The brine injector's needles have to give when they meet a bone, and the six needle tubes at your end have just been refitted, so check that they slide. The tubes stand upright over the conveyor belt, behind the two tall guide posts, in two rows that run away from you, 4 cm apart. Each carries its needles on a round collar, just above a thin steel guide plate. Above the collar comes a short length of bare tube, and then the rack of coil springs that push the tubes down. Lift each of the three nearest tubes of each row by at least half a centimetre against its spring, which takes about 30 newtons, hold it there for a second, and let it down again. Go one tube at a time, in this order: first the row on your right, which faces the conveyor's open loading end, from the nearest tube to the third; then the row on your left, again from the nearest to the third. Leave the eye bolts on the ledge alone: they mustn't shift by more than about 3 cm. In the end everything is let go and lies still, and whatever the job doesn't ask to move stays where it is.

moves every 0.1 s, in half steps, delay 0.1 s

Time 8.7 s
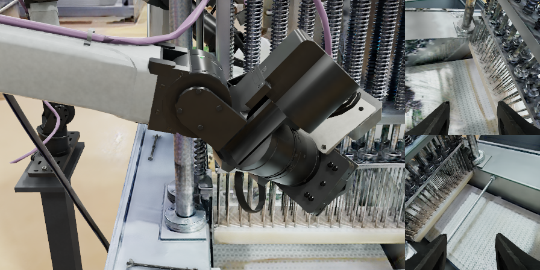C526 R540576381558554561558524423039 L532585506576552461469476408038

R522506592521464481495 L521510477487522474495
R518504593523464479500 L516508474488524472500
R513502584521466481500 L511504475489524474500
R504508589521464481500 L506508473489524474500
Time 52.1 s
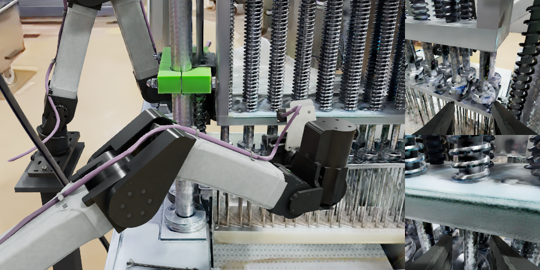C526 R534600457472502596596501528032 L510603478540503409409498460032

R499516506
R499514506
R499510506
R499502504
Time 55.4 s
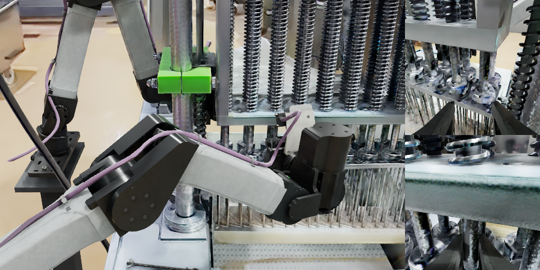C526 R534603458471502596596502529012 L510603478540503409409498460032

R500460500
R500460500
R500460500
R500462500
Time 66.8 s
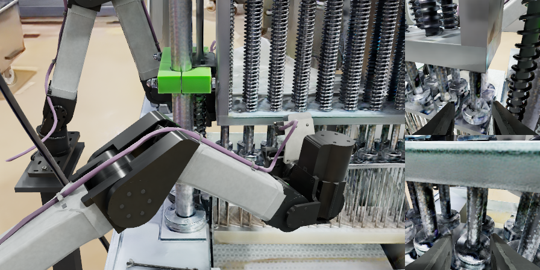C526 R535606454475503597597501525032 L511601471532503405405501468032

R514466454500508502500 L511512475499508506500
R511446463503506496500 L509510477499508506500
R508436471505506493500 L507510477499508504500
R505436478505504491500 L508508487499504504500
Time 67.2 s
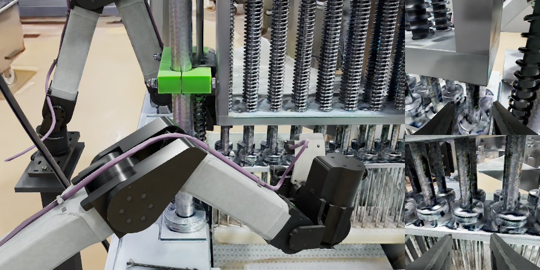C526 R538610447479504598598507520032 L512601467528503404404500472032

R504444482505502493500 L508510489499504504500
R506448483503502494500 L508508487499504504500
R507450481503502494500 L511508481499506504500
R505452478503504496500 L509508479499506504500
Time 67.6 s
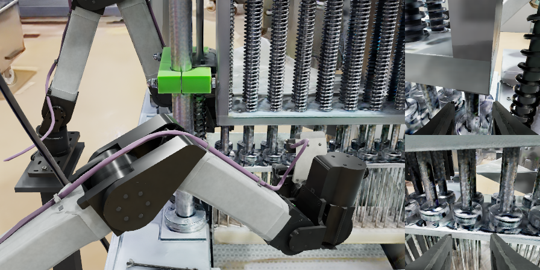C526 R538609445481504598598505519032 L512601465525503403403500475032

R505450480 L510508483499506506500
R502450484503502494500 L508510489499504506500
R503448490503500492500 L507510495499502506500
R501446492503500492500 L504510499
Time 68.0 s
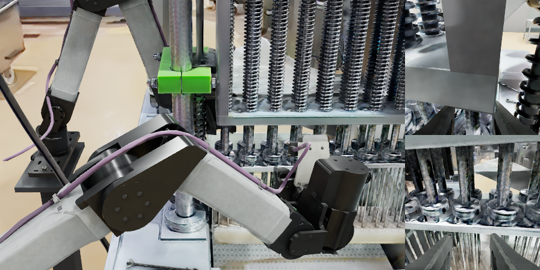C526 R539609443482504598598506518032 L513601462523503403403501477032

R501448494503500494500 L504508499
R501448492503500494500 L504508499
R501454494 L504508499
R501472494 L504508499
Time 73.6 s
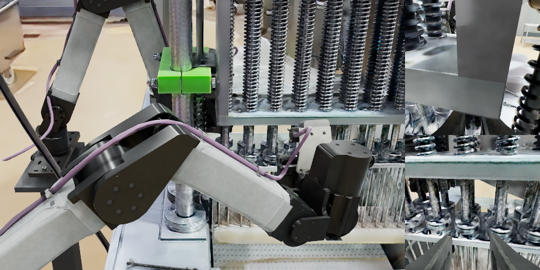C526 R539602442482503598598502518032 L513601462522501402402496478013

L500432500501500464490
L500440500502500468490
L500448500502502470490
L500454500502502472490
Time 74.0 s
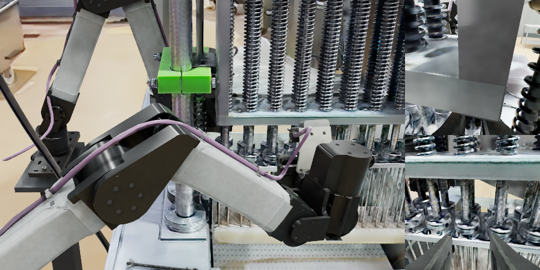C526 R539602442482503598598502518032 L513600462522501402403496478013

L500460500501502476490
L500466500501502480490
L500472500502502482490
L500474500502502484490
L500474500502502482490
L500472500502502482490
L500470500502502482490
L500470500500502482490
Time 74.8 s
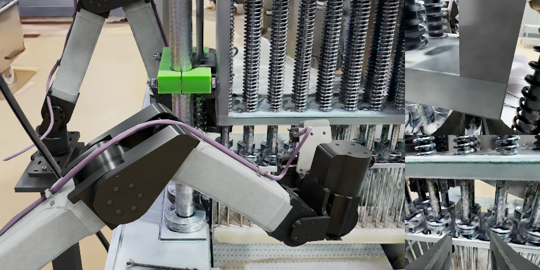C526 R539602442482503598598502518032 L513601462522501402403495478013

L500470500500502482490
L500470500500502482490
L500470500502502482490
L500470500502502482490
L500470500500502482490
L500470500500502482490
L500470500500502482490
L500470500502502482490
L500470500503502480490
L500486500502502486490
L500498500503502490490
L500508500503502494490
L500514500
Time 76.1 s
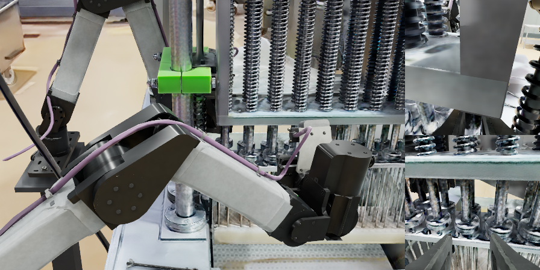C526 R539602442482503598598502518032 L513601462522501402403495478013

L500516500503502496490
L500516500
L500522500504502499490
L500528500
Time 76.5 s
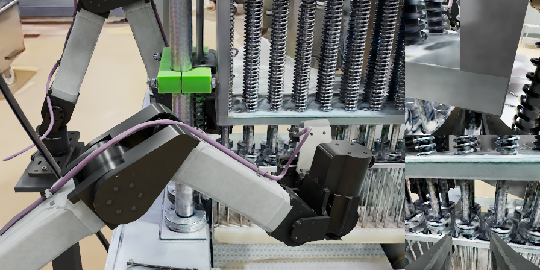C526 R539602442482503598598502518032 L513602462522502403403495478013

L498532500
L498534500504502501490
L498534500
L498534500
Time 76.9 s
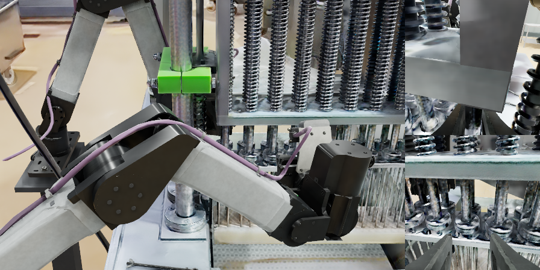C526 R539602442482503598598502518032 L513602462522502402403495478013

L498534500
L498532500
L498532500
L498532500
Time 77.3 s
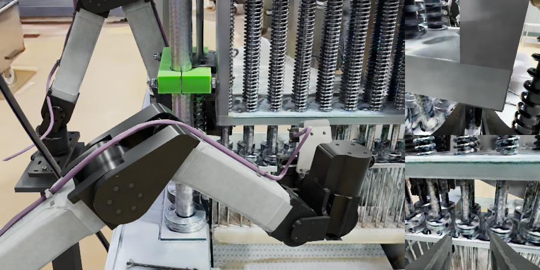C526 R539602442482503598598502518032 L513602462522502402403495478013

L498532500
L498530500
L498528500
L498528500
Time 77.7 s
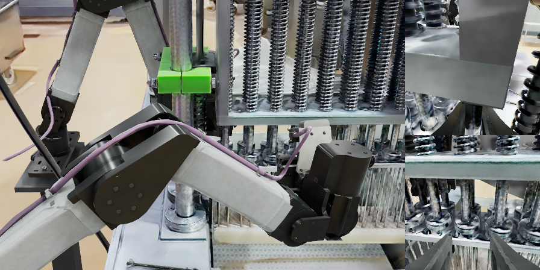C526 R539602442482503598598502518032 L513603462521503402402495479013

L498528500
L498526500
L498526500
L498526500501498506490
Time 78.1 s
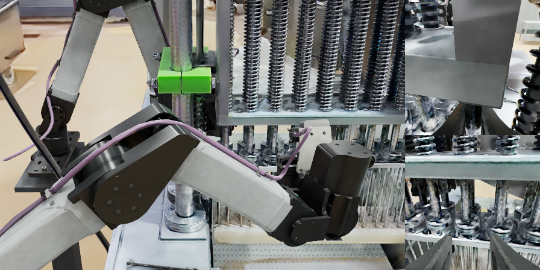C526 R539602442482503598598502518032 L513603462520503402402498480013

L498526500501498506490
L498524500501498506490
L496524499501500506490
L496522499
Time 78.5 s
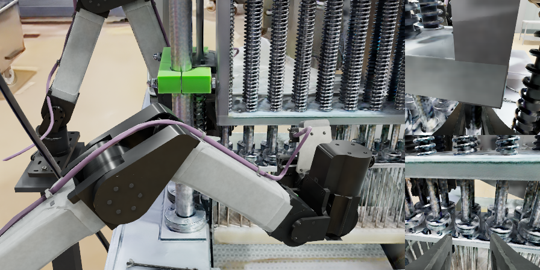C526 R539602442482503598598502518032 L513603462520503402402498480013

L498522500
L498524500501498506490
L496522499501498506490
L498522500501498506490
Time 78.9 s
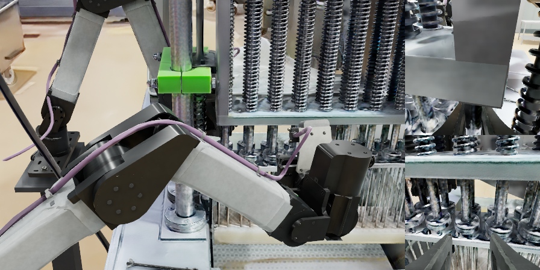C526 R539602442482503598598502518032 L513603462519503402402498481013

L498522500501498506490
L498524500501498506490
L498522500501496506490
L498522500501496506490
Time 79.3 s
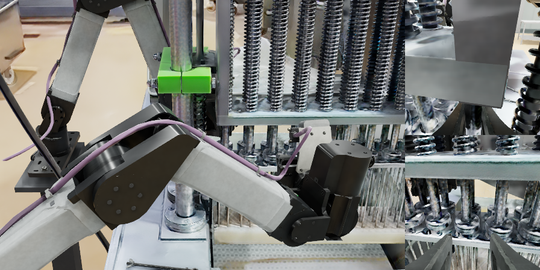C526 R539602442482503598598502518032 L513603462519503402402499481013

L498510500500494502490
L500496500500494500490
L500498500500494500520
L500498500500494500520
L500498500500494500517
L496494501
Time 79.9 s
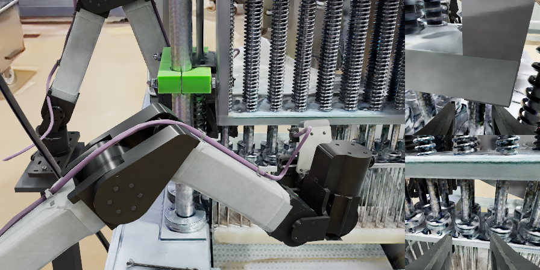C526 R539602442482503598598502518032 L514603462522503402402497478031

L494494501
L492492501
L488490527499494494500
L487490553499484494500
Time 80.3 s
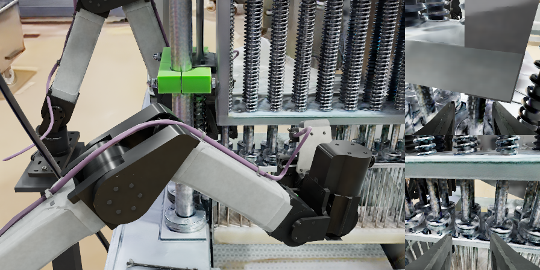C526 R539602442482503598598502518032 L513604462523503403403495477031

L493488568501478494500
L502480573501476490500
L507472551502484486500
L518476533504490488500
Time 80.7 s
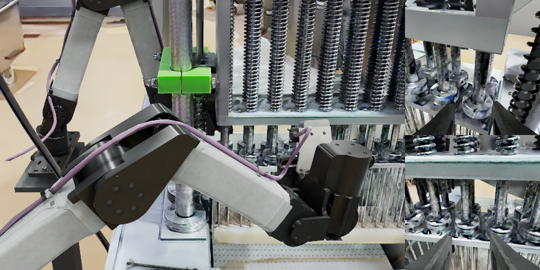C526 R539602442482503598598502518032 L512605471533504406406493467031

L524480519503494490500
L530480518503494490500
L534480519503494490500
L530484518501494492500
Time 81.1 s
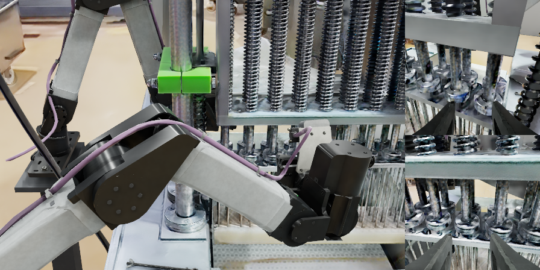C526 R539602442482503598598502518032 L515604474536503407407494464031

L526490514501496494500
L525494509
L527492506503498494500
L528488504503500494500
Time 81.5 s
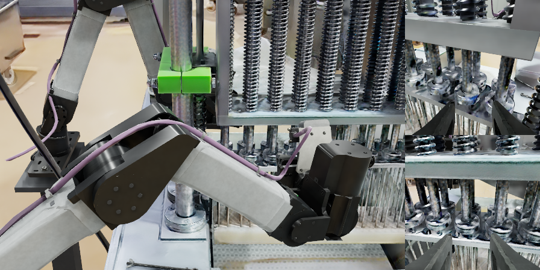C526 R539602442482503598598502518032 L518604474537503407407495463031

L520492503
L514496504
L508498503
L508498503
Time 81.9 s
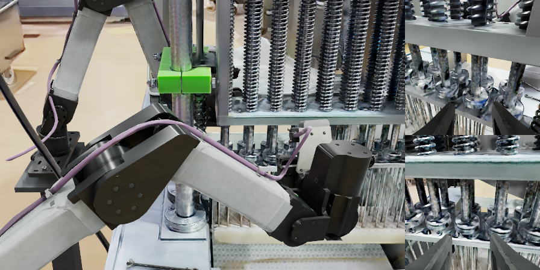C526 R539602442482503598598502518032 L520603475537504407407496462031

L507496505
L507496505501500494500
L506496503
L504496501
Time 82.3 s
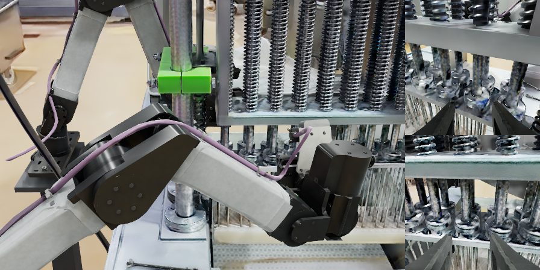C526 R539602442482503598598502518032 L520603475537504407407496462031

L502494500
L502492500
L500496500
hold
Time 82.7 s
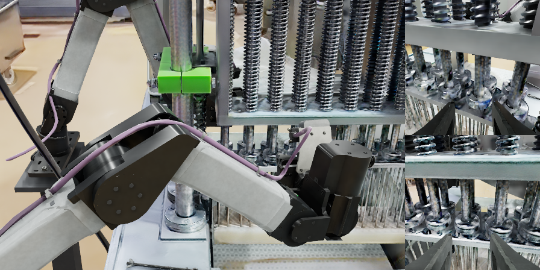C526 R539602442482503598598502518032 L521603475538503407407498462031

hold
L502500482500506502500
L507500465500512502500
L507502467500510502500
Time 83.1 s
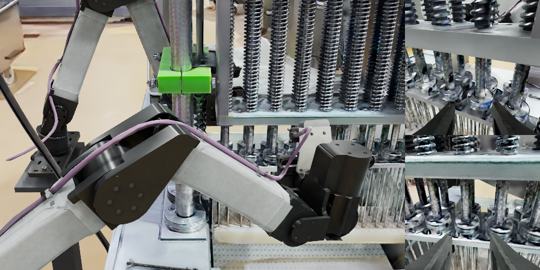C526 R539602442482503598598502518032 L522602474537503407407500463031

L503506462499512504500
L502510468499510508500
L506508469499510506500
L504508468499510506500
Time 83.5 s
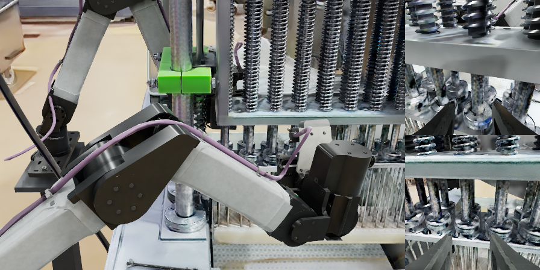C526 R539602442482503598598502518032 L523602469531503405405501469031

L501508478499506506500
L500508484499504508500
L500506484499504508500
L502506482499506508500
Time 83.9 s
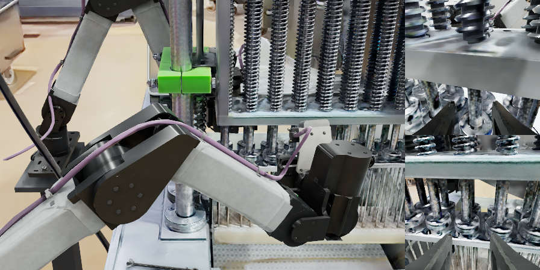C526 R539602442482503598598502518032 L523602465528503404404501472031

L503508478499506508500
L502510482499506508500
L500510488499504508500
L499508494499502506500
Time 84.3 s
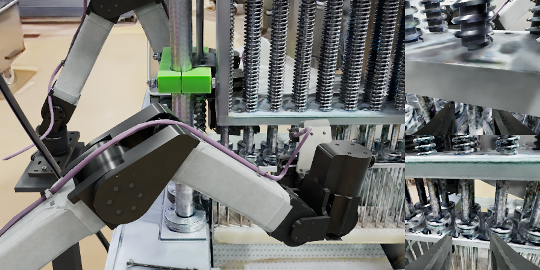C526 R539602442482503598598502518032 L524602463525502403403501475031

L499506496501502506500
L499506496
L499504496
L496502497
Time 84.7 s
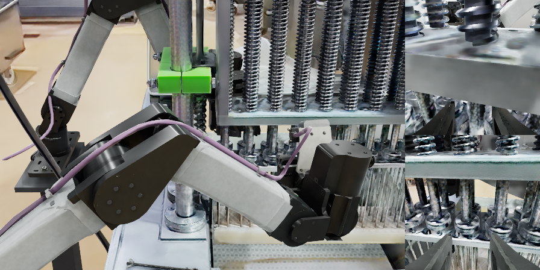C526 R539602442482503598598502518032 L524603462525503403403498475031

hold
L498496500
L498494500
L498492500
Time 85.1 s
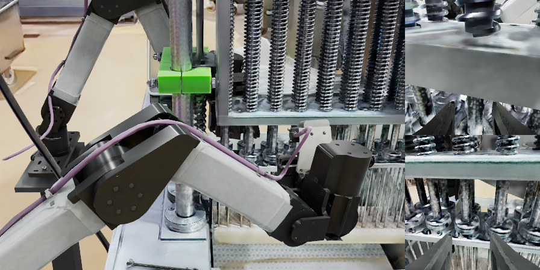C526 R539602442482503598598502518032 L524604462525504403403496475031

L498492500
L498492500
L498492500
L498492500498500498468
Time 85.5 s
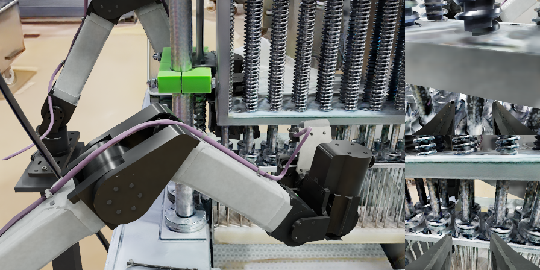C526 R539602442482503598598502518032 L524604462524504403403497475031

L500494500498500498468
L500496500500498498488
L502496500500498498488
L502496500500498500488
L502496500
L502496500
L502496500
L502496500
L502496500
hold
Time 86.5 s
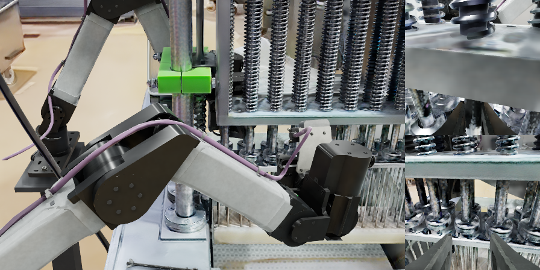C526 R539602442482503598598502518032 L524604462524504403403498476012

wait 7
L500482500498500498490
L498466500497500496490
L498466500
L500468500
L500468500497504496490
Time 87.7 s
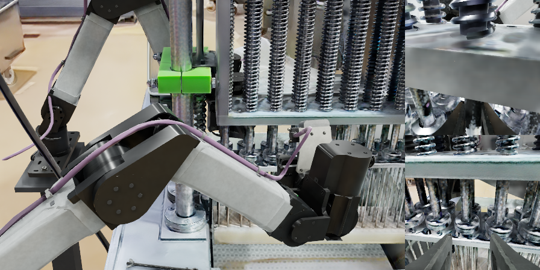C526 R539602442482503598598502518032 L524604462526503403403498474012

L500468500497504496490
L500468500497504496490
L500468500497504496490
L500470500497504496490
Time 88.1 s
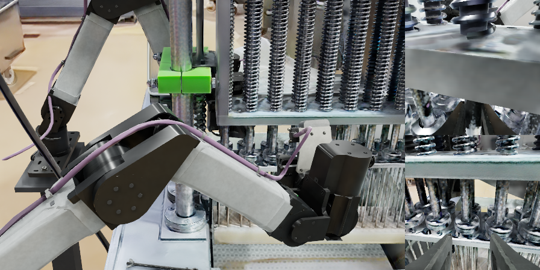C526 R539602442482503598598502518032 L524603462526503404404497474012

L500472500499504496490
L500474500499504496490
L500474500499504496490
L500476498499504496490
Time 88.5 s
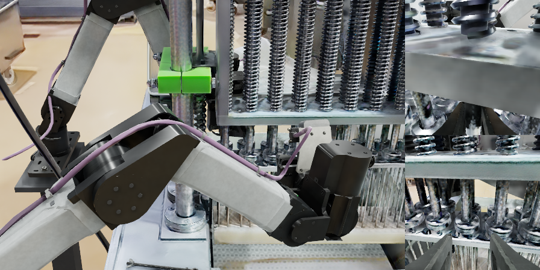C526 R539602442482503598598502518032 L524603462526503404404497474013

L500476498499504496490
L500478500499504496490
L500478500499504494490
L500480500499504494490
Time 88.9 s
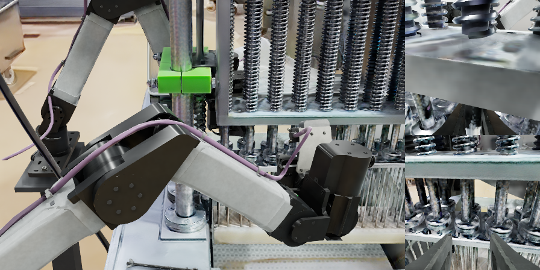C526 R539602442482503598598502518032 L524602462526502403404496474013

L500480498501504494490
L500482498501504494490
L500482498501504494490
L500482500501504494490
L500482500501504494490
L500482500501504494490
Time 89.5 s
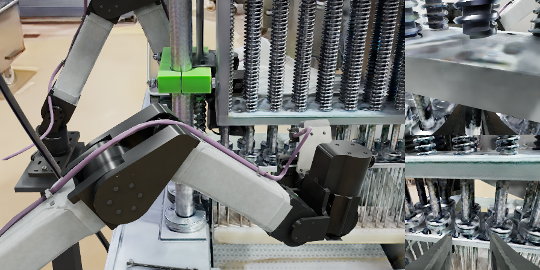C526 R539602442482503598598502518032 L524602462526502403404496474013

L500482498501504492490
L500482498501504492490
L500482498501502492490
L500482500501502492490
L502462500500502484490
L502442500499500476490
L502434500498500471490
L502424500499500466490
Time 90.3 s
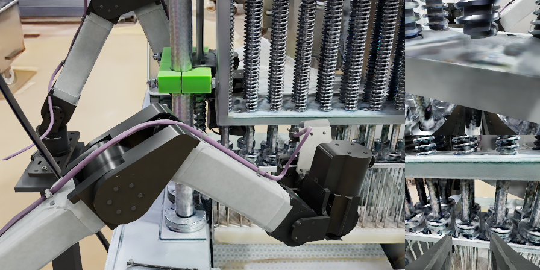C526 R539602442482503598598502518032 L524602462526502403403495474013

L502428500501500464490
L502432500501500464490
L502440500501500466490
L502446500502500470490
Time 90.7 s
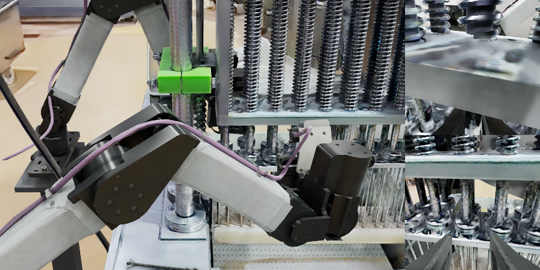C526 R539602442482503598598502518032 L524601462525502403404493474013

L502452500502500472490
L502460500501500476490
L502464500501500478490
L502470500503500480490
L502472500502500482490
L502472500502500482490
L502470500500500482490
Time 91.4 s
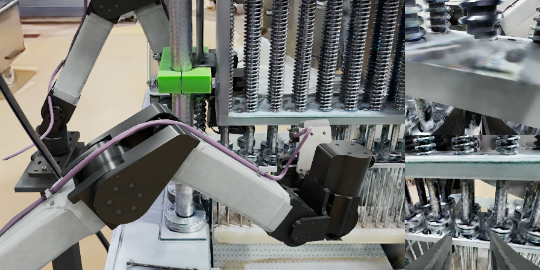C526 R539602442482503598598502518032 L524601462525502403404493474013

L502470500501500480490
L502470500503500480490
L502470500503500480490
L502470500501500480490
L502470500501500480490
L502470500501500480490
L502470500501500480490
L502470500503500480490
L502470500503500480490
L502470500501500480490
L502470500501500480490
L502486500502500484490
L502498500504502486490
L502508500503502490490
L502514500505502491490
L502518498505502493490
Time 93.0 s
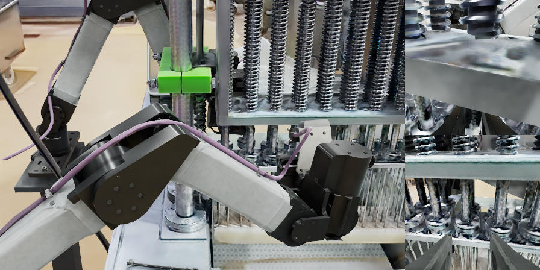C526 R539602442482503598598502518032 L524602462525502403404492475014

L502518498505502493490
L502522500505502493490
L500526500505502493490
L500532500507502493490
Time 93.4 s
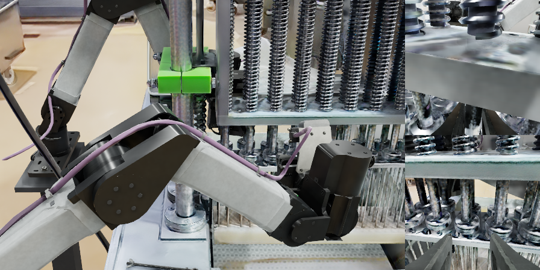C526 R539602442482503598598502518032 L524602462525503403403492475014

L498536500507502495490
L498536500507500495490
L498534500507500495490
L498534500507498495490
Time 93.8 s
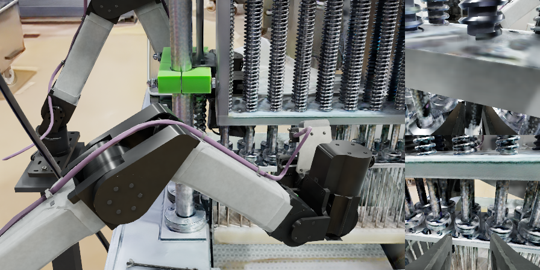C526 R539602442482503598598502518032 L524603462523503403403492477014

L498534500505498495490
L498532500505498495490
L498532500505498495490
L498532500505498495490
L498532500505498495490
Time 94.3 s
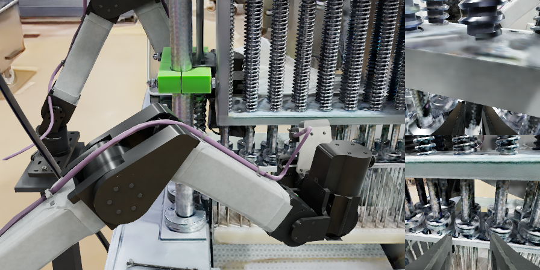C526 R539602442482503598598502518032 L524603462523504403403492477014

L500530500505498495490
L498528500505498495490
L498526500
L498526500
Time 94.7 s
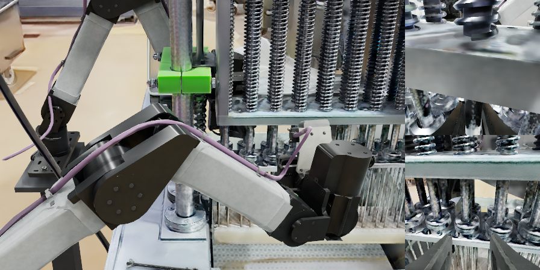C526 R539602442482503598598502518032 L524603462523504403403496477013

L498526500
L498526500501498506490
L498526500501498506490
L498524500501498506490
L498524500501498506490
L498524500501498506490
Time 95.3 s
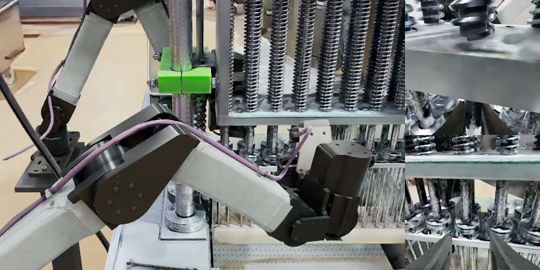C526 R539602442482503598598502518032 L524603462523504403403498477012

L498524500501498506490
L498522500501498506490
L498522500501498506490
L498522500501498506490
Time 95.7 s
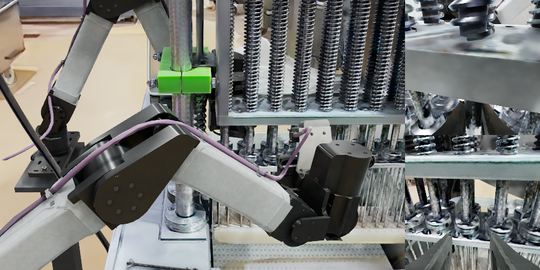C526 R539602442482503598598502518032 L524603462523504403403498477012

L498522500501498506490
L498522500501498506490
L498522500499498506490
L498522500499498506490
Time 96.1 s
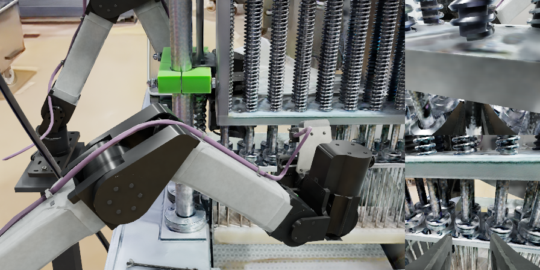C526 R539602442482503598598502518032 L524603462523504403403498477012

L498508500499498504490
L500494500498498500490
L500494500498496500520
L500494500498498500520
L500494500498498500517
L500492502
L499492504
